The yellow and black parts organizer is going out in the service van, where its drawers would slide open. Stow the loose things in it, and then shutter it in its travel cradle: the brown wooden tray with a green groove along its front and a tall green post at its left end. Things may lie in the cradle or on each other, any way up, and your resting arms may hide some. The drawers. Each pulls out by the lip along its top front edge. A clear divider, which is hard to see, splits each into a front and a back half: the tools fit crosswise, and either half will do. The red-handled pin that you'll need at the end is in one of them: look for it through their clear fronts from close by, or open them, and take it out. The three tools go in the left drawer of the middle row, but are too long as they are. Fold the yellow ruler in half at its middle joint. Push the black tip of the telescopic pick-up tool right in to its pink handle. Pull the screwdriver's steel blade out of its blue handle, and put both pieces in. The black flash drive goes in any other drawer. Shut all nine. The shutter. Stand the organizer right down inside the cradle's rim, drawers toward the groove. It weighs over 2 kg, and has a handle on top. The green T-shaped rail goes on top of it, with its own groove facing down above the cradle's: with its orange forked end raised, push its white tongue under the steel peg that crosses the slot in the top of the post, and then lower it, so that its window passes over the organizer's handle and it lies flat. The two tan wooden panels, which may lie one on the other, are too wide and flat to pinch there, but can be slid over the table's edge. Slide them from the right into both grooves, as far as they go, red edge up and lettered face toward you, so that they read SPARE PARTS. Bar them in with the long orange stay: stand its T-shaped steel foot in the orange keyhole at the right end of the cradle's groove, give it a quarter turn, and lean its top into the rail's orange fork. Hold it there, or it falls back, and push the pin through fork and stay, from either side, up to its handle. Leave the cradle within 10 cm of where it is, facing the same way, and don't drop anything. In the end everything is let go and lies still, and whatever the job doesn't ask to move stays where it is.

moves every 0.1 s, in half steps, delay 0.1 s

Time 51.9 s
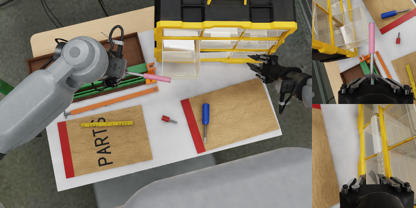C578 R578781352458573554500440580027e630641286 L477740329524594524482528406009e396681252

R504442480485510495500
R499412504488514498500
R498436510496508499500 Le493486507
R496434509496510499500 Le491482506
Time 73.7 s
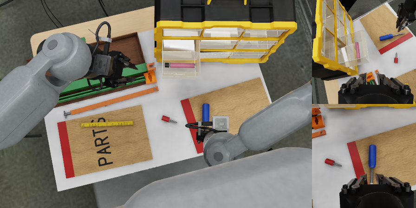C578 R541783291497595531600502502023e604659306 L485733325546587518483528406027e390676249

R503516494498508500500e518524479
R501516494498508500500e521528473
R505516493498510502500
R505510495
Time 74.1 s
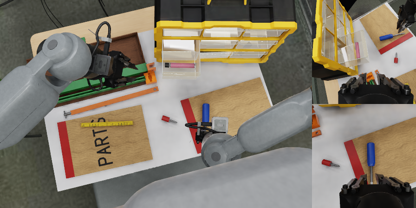C578 R541785291499595531600502497023e606664303 L485733325546587518483528406027e390676249

R505504497
R505502497e508506489
R502500498e508506489
R504500499
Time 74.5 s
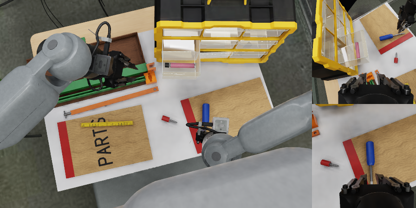C578 R541786290499595530600503495023e608665301 L485733325546587518483528406027e390676249

hold
hold
hold
hold
R501530504498500500500 L475502504501516496512
